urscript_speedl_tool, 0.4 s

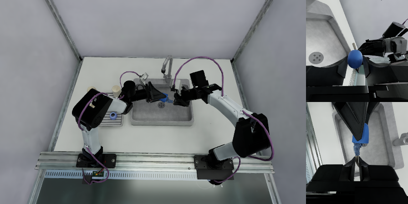R 125 784 455, -74 65 18, 23 -1 97, 11. L 58 774 485, 96 6 29, 16 -93 -32, 48. Camera 931, 1 86 50, 100 -1 0

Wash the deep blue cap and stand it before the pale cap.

speedl(in_tool([0.027, 0.012, 0.018, 0.04, 0.02, -0.05]), a=5) # right
rq_move(255) # right
speedl(in_tool([0.001, 0.001, 0.000, 0.00, 0.00, 0.00]), a=5) # left
rq_move(247) # left
